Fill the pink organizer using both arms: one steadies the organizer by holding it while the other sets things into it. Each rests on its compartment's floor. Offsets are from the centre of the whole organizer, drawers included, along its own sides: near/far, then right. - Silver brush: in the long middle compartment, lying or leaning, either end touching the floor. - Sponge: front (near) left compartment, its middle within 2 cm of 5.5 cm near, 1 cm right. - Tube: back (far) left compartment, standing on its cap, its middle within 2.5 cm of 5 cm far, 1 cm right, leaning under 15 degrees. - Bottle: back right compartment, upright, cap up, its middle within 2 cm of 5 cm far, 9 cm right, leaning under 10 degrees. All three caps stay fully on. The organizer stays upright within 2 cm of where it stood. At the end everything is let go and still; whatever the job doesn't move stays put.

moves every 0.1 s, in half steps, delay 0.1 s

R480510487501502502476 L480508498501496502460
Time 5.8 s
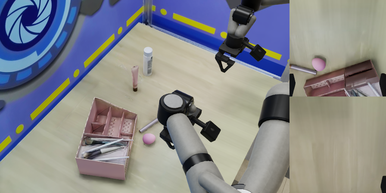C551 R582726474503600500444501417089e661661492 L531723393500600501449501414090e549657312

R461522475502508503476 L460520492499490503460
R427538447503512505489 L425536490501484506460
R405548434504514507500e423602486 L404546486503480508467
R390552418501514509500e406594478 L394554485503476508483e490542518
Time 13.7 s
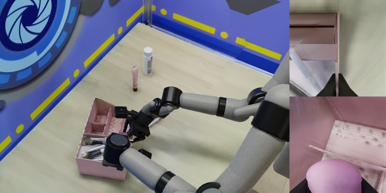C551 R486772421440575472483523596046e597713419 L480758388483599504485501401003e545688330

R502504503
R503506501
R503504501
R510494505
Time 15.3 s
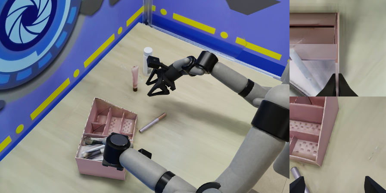C551 R508749466424563487491510599057e620726432 L480758388483599504485501401003e545688330

R539482619506510517500
R538482618506510517500
R538482618506510517500
R534482611506508517500
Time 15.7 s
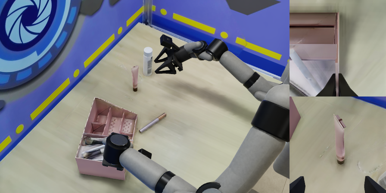C551 R516745492415553496498504600057e624727436 L480758388483599504485501401003e545688330

R529482607505506516500
R521482579503504512500
R512484554504504510500
R501492521
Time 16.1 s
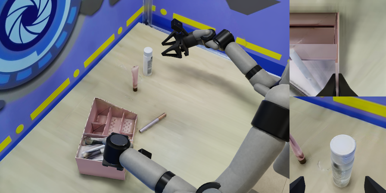C551 R522742511411545503503500600057e623726440 L480758388483599504485501401003e545688330

R503498508e505498511
Re506500510
R500500504
hold
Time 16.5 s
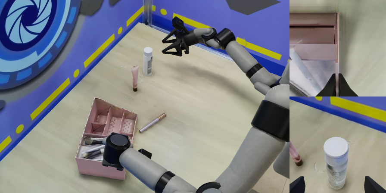C551 R522741513410543503503499600057e624726442 L480758388483598504485501401003e545688330

hold
hold
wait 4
R481510500
R461518501
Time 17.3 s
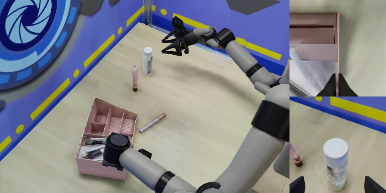C551 R522742513410543503504500600057e623725442 L480758388483598504485501401003e545688330

R448520499
R443514503
R452510502
R461506501
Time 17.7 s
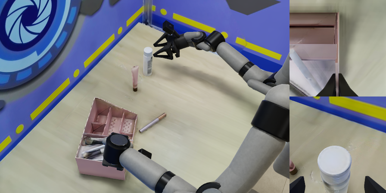C551 R513747514410544503504501600057e618722445 L480758388483598504485501401003e545688330

R472504501
R477502500
R486500500500500500495
R493496500500500500495
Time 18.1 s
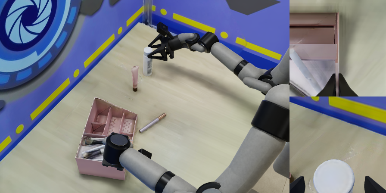C551 R508749514410543503503501600056e614720447 L480758388483598504485501401003e545688330

R498496501501500502492
R498498501501500502492
R500500500500500500492
R499500498500500500492
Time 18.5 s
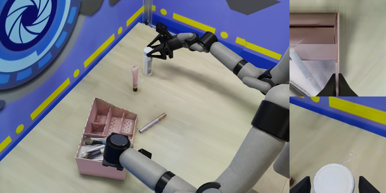C551 R507749514410543503503500600045e613720447 L480758388483598504485501401003e545688330

R500498500500500500492
R500498500500500500492
R500500500500500500492
R500500500500500500492
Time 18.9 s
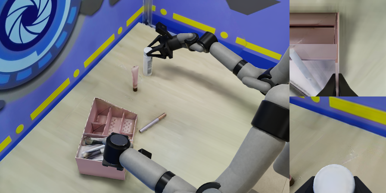C551 R507749514410543503503500600035e613720447 L480758388483598504485501401003e545688330

R501500502500500500495
R501500502500500500495
R501480502500500500506
R501462502
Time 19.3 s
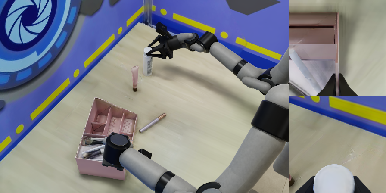C551 R507749514410544503503501600035e613720447 L480758388483598504485501401003e545688330

R498428501
R496408498
R492384491
R489372490
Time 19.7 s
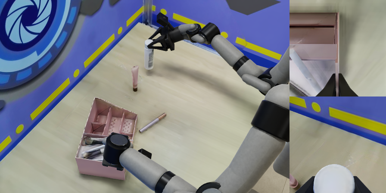C551 R508736514410544503504502600035e613719447 L480758388483598504485501401003e545688330

R477378467
R466392441
R454426411
R448448401502498503500
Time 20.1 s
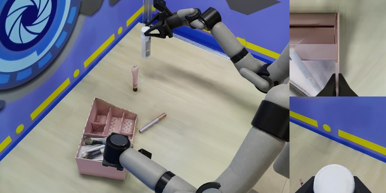C551 R503715505410544503503501600035e609717448 L480758388483598504485501401003e545688330

R443468392
R444480394500498500500e476494468
R441498398e474492466
R435504399498498501500
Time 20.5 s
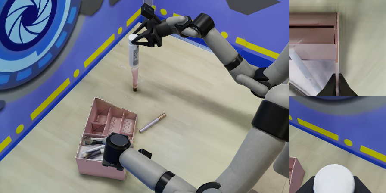C551 R492708484410543502502499600035e604715441 L480758388483598504485501401003e545688330

R430518398
R428524399499496503500
R429536405
R428542406
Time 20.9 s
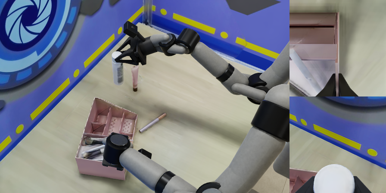C551 R477712465410543501501500600035e597712433 L480758388483598504485501401003e545688330

R429546412
R431546416498498501500
R455540443e479476504
R478538472e492488517
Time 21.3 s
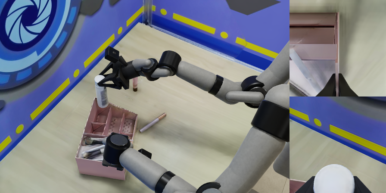C551 R464723447410544499499501600035e591707426 L480758388483598504485501401003e545688330

R490516499
R497502502
R498496501
R498496501
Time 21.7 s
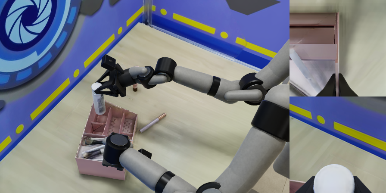C551 R462727445410544499499501600035e590706428 L480758388483598504485501401003e545688330

R498496501
R499496503
R498496501
hold
hold
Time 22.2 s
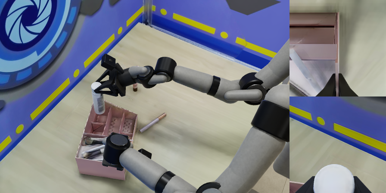C551 R462726445410543499500501600035e590706428 L480758388483598504485501401003e545688330

hold
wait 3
R503524501
R503548501502498499500
R506576501
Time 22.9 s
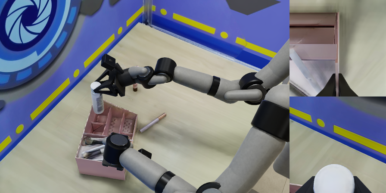C551 R461727445409541499499500600035e590706428 L480758388483598504485501401003e545688330

R507586503
R506572501e501498521
R503558498e498494523
R499536503
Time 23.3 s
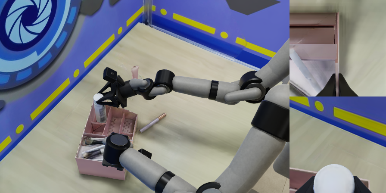C551 R463743445410543499499501600035e591706430 L480758388483598504485501401003e545688330

R498524501
R498516501
R496512498
R497506495
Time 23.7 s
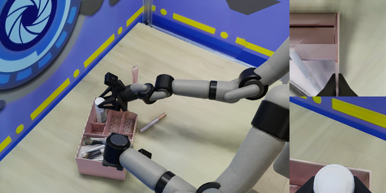C551 R463748446410543499499500600035e590705432 L480758388483598504485501401003e545688330

R500504496
R501504497e500496507
R501506497e500496507
R502504496
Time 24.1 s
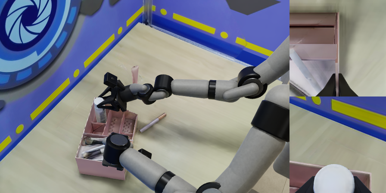C551 R462748446410543499499501600035e589704433 L480758388483598504485501401003e545688330

R502504496
R502506496
R501504497
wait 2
R502502499500500500515
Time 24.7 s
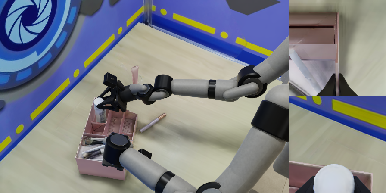C551 R462748446410543499499500600035e589704433 L480758388483598504485501401003e545688330

R502500499500500500515
R500502500500500500510
R501506502
hold
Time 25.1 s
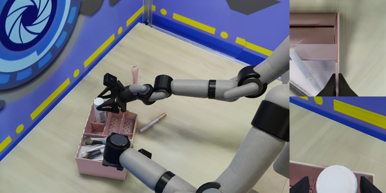C551 R462748445410543499498500600049e589704433 L480758388483598504485501401003e545688330

hold
hold
R513494502
R526486500503500501500
R545484505511492498500 L500500500500500500520
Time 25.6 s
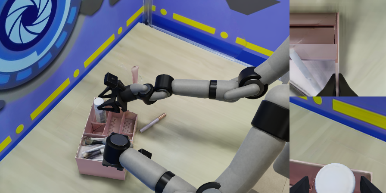C551 R463747445409542499499499600049e591706434 L480758388483598504485501401003e545688330

R560488510518486496500 L500500500500500500520
R570488522539474495495 L500500500500500500513
R573488527557462493495
R569490539570456492492 L500486500
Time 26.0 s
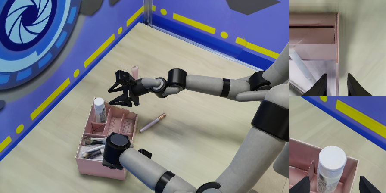C551 R474742447410544495485479597046e604714441 L480758388483598504485501401021e545688330

R558480549574456494492 L503474501
R549474545576452493492 L507454507498496501500
R545476543576452493492 L509436518499492503500
R545476545577452495492 L532440548502482499514
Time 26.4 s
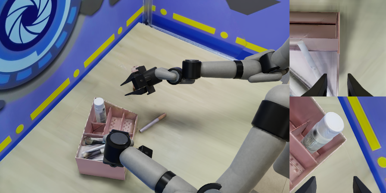C551 R486739454415552492455438565033e616710461 L481753389484599504488502401021e545686328

R546478544576452493492 L556454567501474494514
R548478543576452493492 L574476586502470492507
R546476544576452493495 L577490591502466492500
R546476544576452493500 L580512599501466490500e494518536
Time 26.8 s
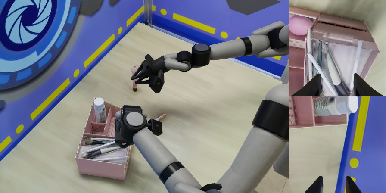C551 R496736462420560493440420506021e623695478 L490743403485599501509503400034e545685328

R546476544576452493500 L576520604504466491500e491516550
R546476544576454493500 L559520602504466495500
R544474544575454496500 L546520605504464495500
R544474541575452496500 L556540609505466492500e501534589
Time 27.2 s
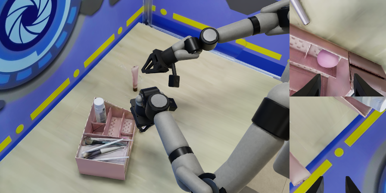C551 R505733471425566500445437445021e627679487 L504749423492600500535503406034e545692338

R544472541574452494500 L557554603504466491500e501522593
R542472537571454493500 L541550592501468494500
R539472537568456496500 L531540596505468497500
R530478526550468497500 L529530576505478497500
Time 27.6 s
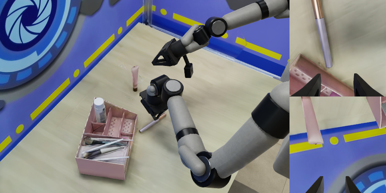C551 R514729479426566510469479407021e631665490 L514760442498600499558500418034e546698356

R523486519534478498500 L528526553504488495500e501490551
R512494504516488499500 L512514523502494499500e491482524
R505498497504496500500 L496500505
R503500493 L489492502
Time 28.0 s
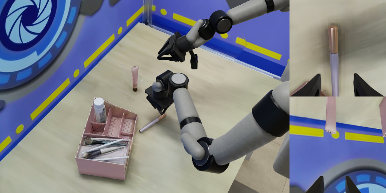C551 R518726483425565514482500402021e634659491 L520766450501600499564499423034e548699365

R501500494 L495494503
R502500496 L494496501
R502500496 L494496501
L496496500
L497498502
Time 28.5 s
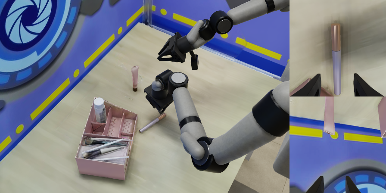C551 R518726482425565513482500402021e634659491 L519765451500600500564499423034e547699366

L498498501
hold
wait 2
L497522499
L496546498
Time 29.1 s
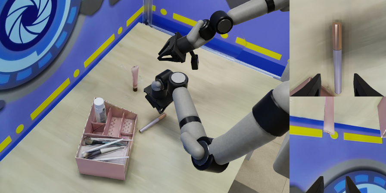C551 R518726482425565513482500402021e634659491 L518765451500600500564500423034e548699366

L499562494
L507570493498500497500e509508515
L508556497e506502517
L507542500
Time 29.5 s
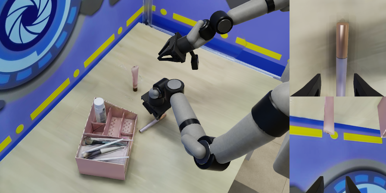C551 R518726482425565513482500402021e634659491 L516776450499600500566501425034e549701368

L510526505
L511522503
L510518501
L509516499
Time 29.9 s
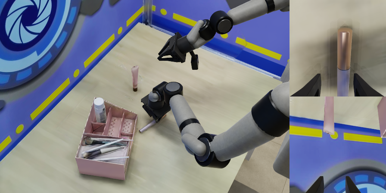C551 R518726482425565513482500402021e634659491 L516780451499600501566501424034e550701370

L509510499499502498495
L506506499499502498495
L506506499499502498492
L506506499499502498492
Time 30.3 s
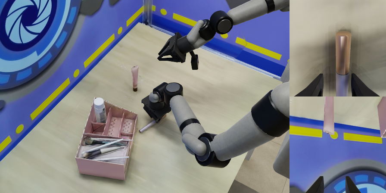C551 R518726482425565513482500402021e634659491 L516781451499600501565501424028e550702370

L506506499499502498492
L506506499499502498492
L503504498499500498492
L503502498499500498494
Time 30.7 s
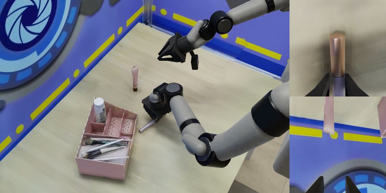C551 R518726482425565513482500402021e634659491 L517781451500600500565501424015e550702370

L502500499500500500495
L502500499500500500495
L502500499500500500495
L500480500500500500506
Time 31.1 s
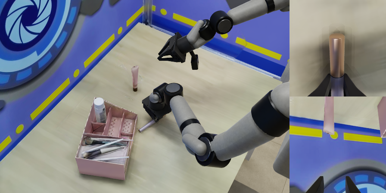C551 R518726482425565513482500402021e634659491 L517782451500600500565500424013e550702370

L500462500
L487430494506492501500
L476408491508486505500
L450404477514476508500e469464451
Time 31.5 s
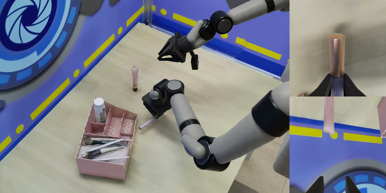C551 R518726482425565513482500402021e634659491 L517773450500600503568502426013e548700366

L436412469520466509500e473468446
R488516484 L415440461522456512500
R474534469 L408460465525454513500
R451562436 L409490471525454510500
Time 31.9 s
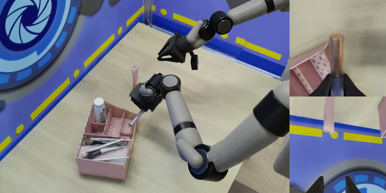C551 R517727481425564514483501402021e632661490 L502757445491598516583516447013e545697358

R442592418 L413514477526454508500
R434602402 L411524485524456509500
R430600398496496498500 L415534489523458507500
R430590402 L440530497519470505500
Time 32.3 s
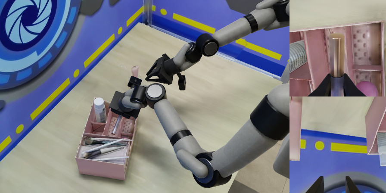C551 R505743468425565514483502401021e619674484 L482758440476593528593530480013e548702358

R435586406 L460520504514480503500
R449564426 L485508509506492501500
R465544444 L495498508
R479516470 L499496506
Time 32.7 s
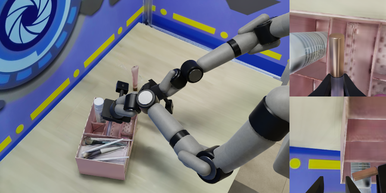C551 R495759453426566513484502401021e607686473 L475762440471591531595532495013e550706362

R489504490
R493500497 L498496501
R496500500 L498496501
R496500498 L497496502
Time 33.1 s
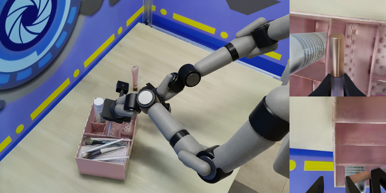C551 R493760451425565513484502401021e605688471 L475763440471591531595532495013e550706362

R496500498 L497496502
R498502497
hold
hold
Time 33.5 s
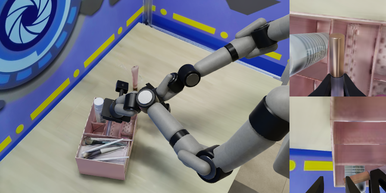C551 R493760451425565513484501401021e604688470 L474762440471591531595532495013e550705363

hold
hold
R496522500
R490544504
R494554501
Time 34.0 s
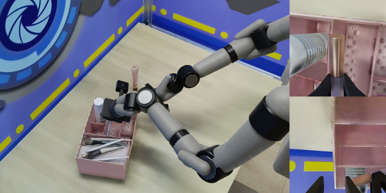C551 R492762452425565513484501401021e603689469 L475762440471591531595532495013e550705363

R494546494
R493530493e473492475
R493522493e472484477
R495508496500498500495
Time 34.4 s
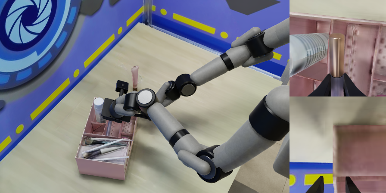C551 R491772452425565513483500401021e600691464 L474762440471591531595532495013e550705363

R493494500501500502495
R498496501501500502492
R498498501500500500493
R500498500502500499494
